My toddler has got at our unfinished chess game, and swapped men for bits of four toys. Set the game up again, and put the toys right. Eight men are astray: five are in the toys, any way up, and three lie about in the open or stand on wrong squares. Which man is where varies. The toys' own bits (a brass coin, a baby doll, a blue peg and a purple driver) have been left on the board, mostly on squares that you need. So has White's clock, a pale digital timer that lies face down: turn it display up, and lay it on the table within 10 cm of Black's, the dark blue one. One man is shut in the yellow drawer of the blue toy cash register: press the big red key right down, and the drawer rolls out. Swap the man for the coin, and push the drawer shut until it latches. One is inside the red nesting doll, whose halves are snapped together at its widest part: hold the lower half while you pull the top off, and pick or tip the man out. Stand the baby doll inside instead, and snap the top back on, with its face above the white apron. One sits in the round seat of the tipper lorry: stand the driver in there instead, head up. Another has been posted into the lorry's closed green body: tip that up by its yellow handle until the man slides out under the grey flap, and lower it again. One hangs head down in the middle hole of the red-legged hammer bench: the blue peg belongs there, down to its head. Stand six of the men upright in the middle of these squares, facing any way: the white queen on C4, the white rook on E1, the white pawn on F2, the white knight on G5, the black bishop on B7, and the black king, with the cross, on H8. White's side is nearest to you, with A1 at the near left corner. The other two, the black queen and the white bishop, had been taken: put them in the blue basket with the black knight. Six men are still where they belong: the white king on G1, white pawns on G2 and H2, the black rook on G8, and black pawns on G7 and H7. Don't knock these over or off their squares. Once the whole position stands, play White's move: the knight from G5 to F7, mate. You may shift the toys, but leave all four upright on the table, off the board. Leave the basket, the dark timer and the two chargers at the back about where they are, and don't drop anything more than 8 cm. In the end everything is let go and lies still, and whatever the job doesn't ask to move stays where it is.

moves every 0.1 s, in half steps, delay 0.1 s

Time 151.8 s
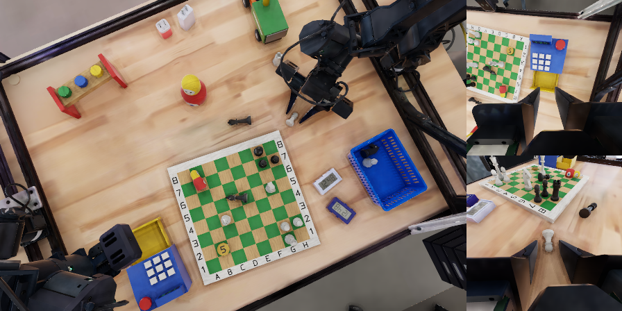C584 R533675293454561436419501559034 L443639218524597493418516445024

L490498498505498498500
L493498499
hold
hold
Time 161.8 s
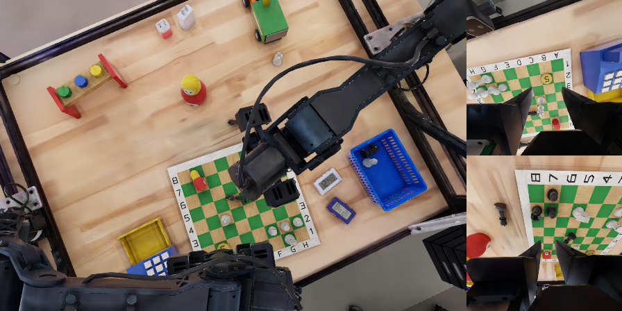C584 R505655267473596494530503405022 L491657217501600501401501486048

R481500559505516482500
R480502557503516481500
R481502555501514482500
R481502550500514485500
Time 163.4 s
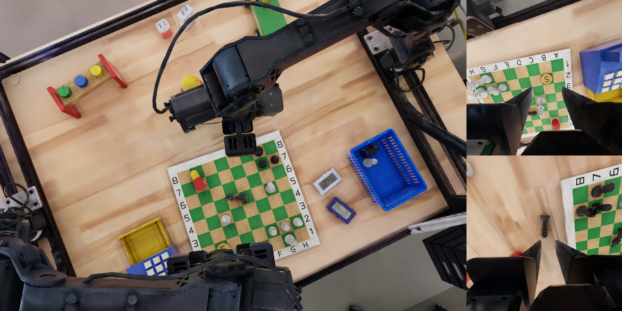C584 R498660290499600500509500400022 L491658217501600501401501486048

hold
hold
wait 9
L498524501
L500544500
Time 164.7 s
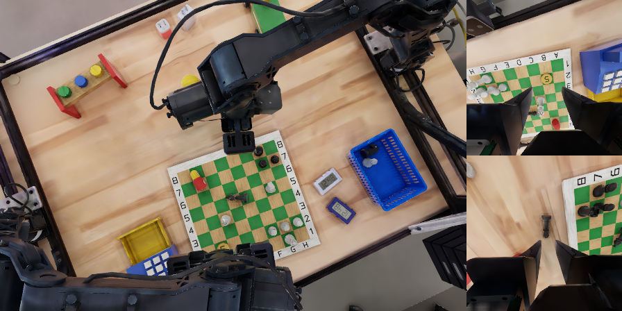C584 R498660290500600500508500400022 L491659217501600501401501486048

L498548501
L500532500
L500526500
L501522502
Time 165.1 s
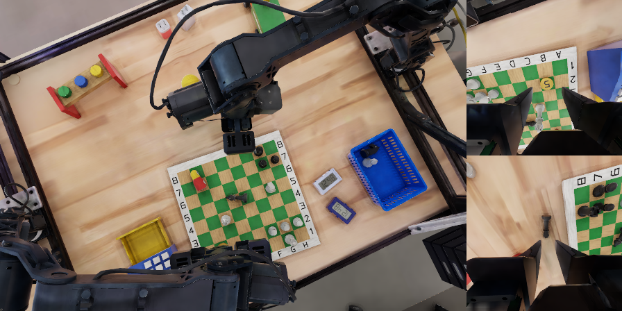C584 R498660290499600500508500400022 L491666217501600501401501486048

L500522500
L498518501
L498514501
L500512500
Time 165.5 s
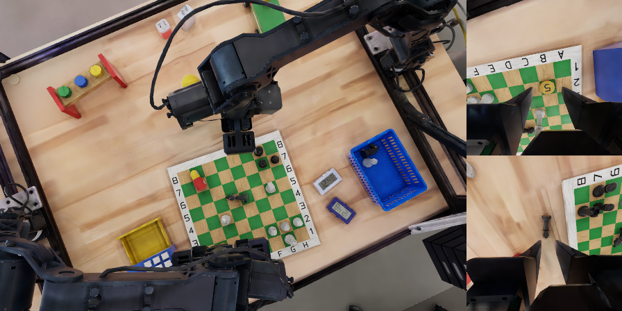C584 R498660290499600500508500400022 L490670217501600501401501486048

L500512500
L500512500
L498510501
L500506500
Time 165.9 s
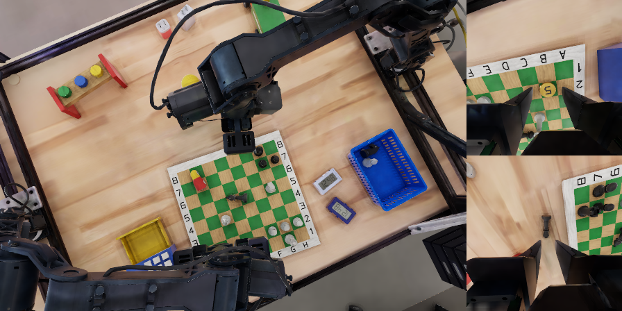C584 R498660290499600500508500400022 L491672217501600501401501486048

L500504500
hold
hold
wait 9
L500500500498502501466
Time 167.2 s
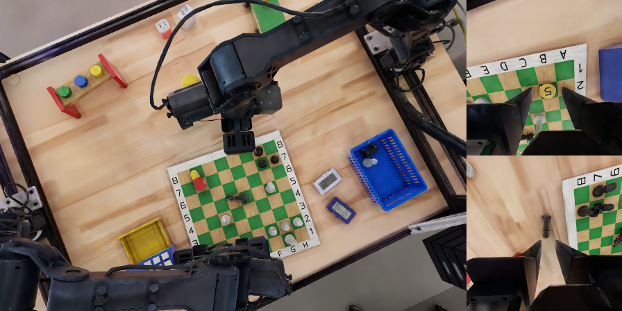C584 R498660290499600500508500400022 L491673217501600501401501486048

L500500500498502501466
L501500502500500500478
L500500500500500500488
L498500501500500500488
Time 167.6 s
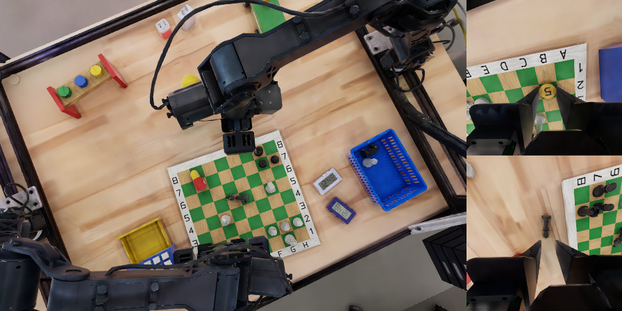C584 R498660290499600500508500400022 L490673217500600501401500486027

L499500498500500500488
L500488500
L500474500
L498464501
L498458501
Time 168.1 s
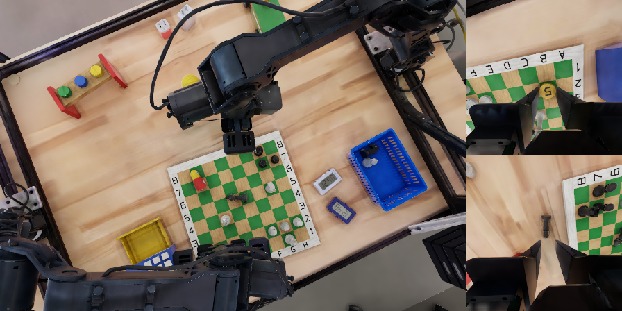C584 R498660290499600500508500400022 L490669217500600501401500487027

L500474500
L501488502
L500500500
hold
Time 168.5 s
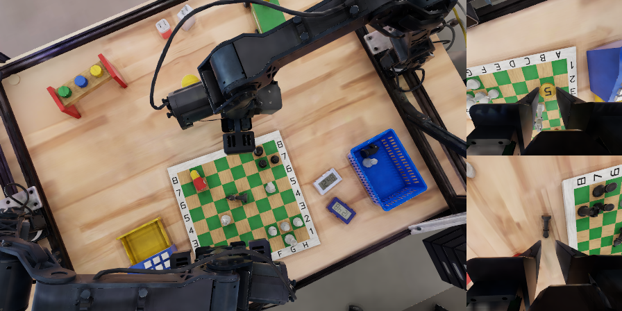C584 R498660290499600500508500400022 L490665217500600501401500487027

L487478501
L476460504500502500490
L454464505
L435482507500504500490
L431490507
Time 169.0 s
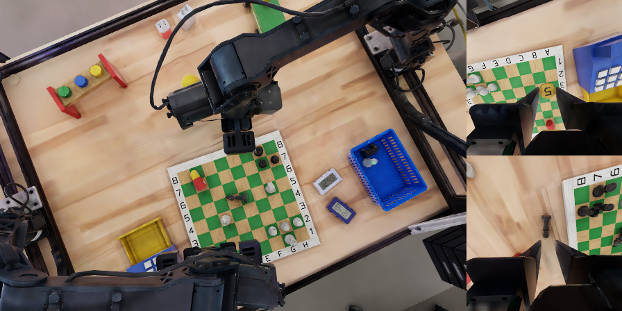C584 R498660290499600500508500400022 L482659218500600501401500488027

L430494505500504500490
L428498506500504500490
L426500507
L427502509500504500490
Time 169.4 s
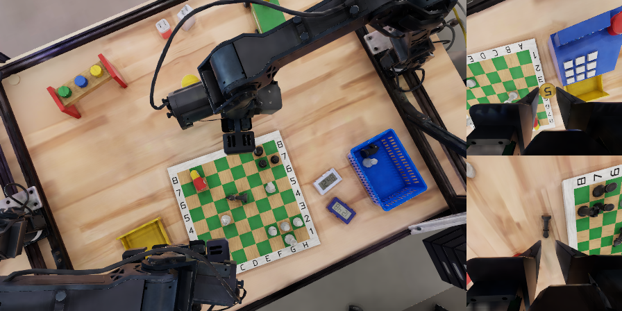C584 R498660290499600500508500400022 L468658220500600501400500490027

L429504508500506500490
L437504507
L456502505
L468510501
